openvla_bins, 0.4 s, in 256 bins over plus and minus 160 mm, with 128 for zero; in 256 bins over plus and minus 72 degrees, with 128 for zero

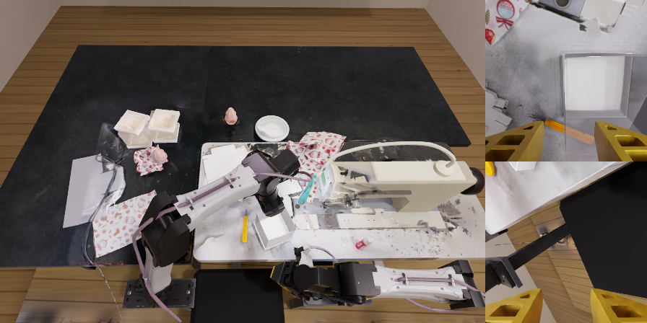R 106 351 772, -65 26 72, 66 67 34, 31. L 88 130 801, 20 47 86, 36 78 -51, 34. Camera 889, 1 -53 -85

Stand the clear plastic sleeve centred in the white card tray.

done
